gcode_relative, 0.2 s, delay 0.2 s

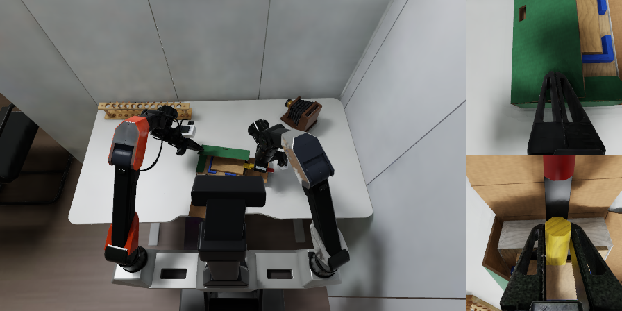R 340 -106 61, 3 21 -98, -99 14 0, 17. L 391 114 103, -11 -81 -57, -99 14 -1, 0. Camera -114 -35 986, 48 2 -88, 2 -100 -1

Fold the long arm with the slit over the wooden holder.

T1 G91 G1 X0.0 Y0.0 Z0.0 A0.0 B0.0 C0.0 S0.0
T2 G91 G1 X-2.7 Y-0.1 Z-6.6 A1.2 B-0.1 C0.3 S0.0
